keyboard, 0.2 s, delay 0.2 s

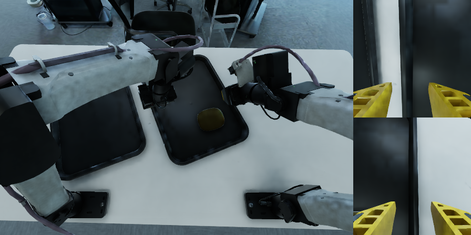R 200 463 303, -17 78 60, 93 -7 37, 43. L -73 468 262, -21 96 18, 92 14 36, 44. Camera 548, 0 92 39, 100 0 0

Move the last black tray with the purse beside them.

R> f6 s1 L> f6 s1
